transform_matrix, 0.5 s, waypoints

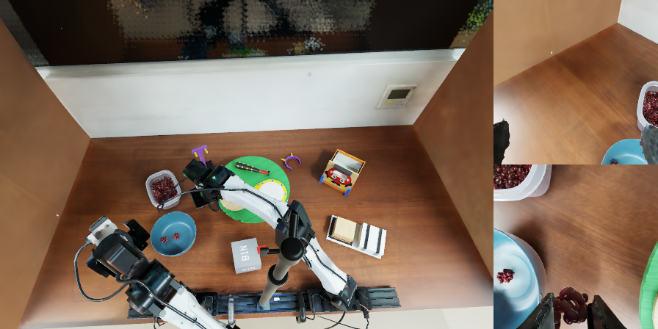R 327 206 144, 22 34 -92, 48 -85 -20, 19. L 128 397 340, 57 69 -45, 77 -64 1, 90. Camera -106 41 1012, 55 0 -83, -3 -100 -2
right matrix: 0.848 0.483 0.218 0.327 0.398 -0.853 0.339 0.206 0.349 -0.201 -0.915 0.144; gripper: 0.019
left matrix: 0.282 0.768 0.575 0.128 0.347 -0.640 0.685 0.397 0.895 0.006 -0.447 0.340; gripper: 0.090

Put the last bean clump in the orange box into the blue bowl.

right matrix: 0.400 0.899 0.181 0.239 0.798 -0.438 0.413 0.304 0.451 -0.021 -0.893 0.078; gripper: 0.016
left matrix: 0.282 0.769 0.574 0.127 0.346 -0.639 0.687 0.397 0.895 0.005 -0.446 0.340
